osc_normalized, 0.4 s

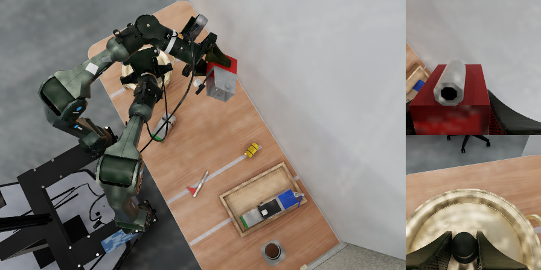R 259 276 125, 13 68 -72, 98 -20 -1, 23. L 425 73 327, 62 -68 -39, 48 -6 87, 48. Camera 213 -201 1102, 10 18 -98, 87 -49 0

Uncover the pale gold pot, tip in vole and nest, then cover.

[-0.295, -0.303, 0.191, 0.010, -0.070, 0.050, 1.00, -0.135, 0.206, -0.149, 0.070, 0.095, 0.081, 0.94]
